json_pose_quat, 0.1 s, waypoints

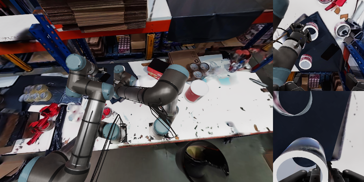R 368 154 829, -19 19 -96, -76 -66 2, 15. L 372 236 1171, 49 -1 -87, 3 100 1, 87. Camera -146 -6 1815, 47 -2 -88, -9 -100 -2
{"right": {"position": [0.368, 0.154, 0.829], "rotation": [0.047, -0.901, 0.413, 0.128], "gripper": 0.015}, "left": {"position": [0.372, 0.236, 1.171], "rotation": [0.252, 0.013, 0.968, -0.001], "gripper": 0.087}}

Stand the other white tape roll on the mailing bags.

{"right": {"position": [0.368, 0.154, 0.821], "rotation": [0.046, -0.901, 0.412, 0.127], "gripper": 0.000}, "left": {"gripper": 0.088}}
